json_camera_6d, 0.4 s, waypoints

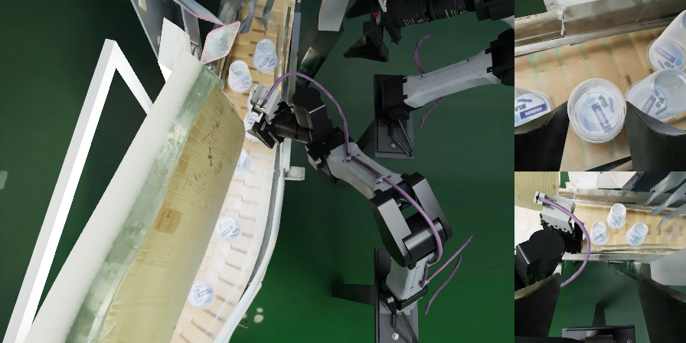R 166 -247 806, -84 4 54, 10 -97 23, 75. L -5 -119 1078, -82 -28 50, 42 -89 19, 52. Camera 1098, 0 -23 -97
{"right": {"position": [0.166, -0.247, 0.806], "rotation": [-0.533, -0.247, -0.809, 0.103, -0.968, 0.228], "gripper": 0.075}, "left": {"position": [-0.005, -0.119, 1.078], "rotation": [-0.398, -0.363, -0.843, 0.415, -0.890, 0.187], "gripper": 0.052}}

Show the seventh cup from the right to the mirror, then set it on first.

{"right": {"position": [0.165, -0.247, 0.807], "rotation": [-0.534, -0.247, -0.808, 0.103, -0.968, 0.228], "gripper": 0.076}, "left": {"position": [0.002, -0.107, 1.094], "rotation": [-0.409, -0.403, -0.819, 0.414, -0.881, 0.227], "gripper": 0.030}}
